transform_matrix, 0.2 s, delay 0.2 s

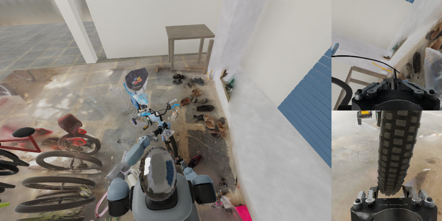R 492 -157 146, 78 30 -54, 41 -91 9, 51. L 678 -77 543, 67 -72 -17, -35 -10 -93, 8. Camera -130 -27 1670, 67 -4 -74, -9 -100 -3
right matrix: 0.463 0.413 0.784 0.492 0.293 -0.906 0.304 -0.157 0.837 0.089 -0.541 0.146; gripper: 0.051
left matrix: -0.658 -0.346 0.669 0.678 -0.681 -0.104 -0.724 -0.077 0.320 -0.932 -0.168 0.543; gripper: 0.008

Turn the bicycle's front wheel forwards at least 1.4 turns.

right matrix: 0.434 0.432 0.791 0.478 0.250 -0.901 0.355 -0.163 0.865 0.044 -0.499 0.196; gripper: 0.078
left matrix: -0.673 -0.321 0.666 0.681 -0.667 -0.127 -0.734 -0.083 0.320 -0.939 -0.128 0.570; gripper: 0.000
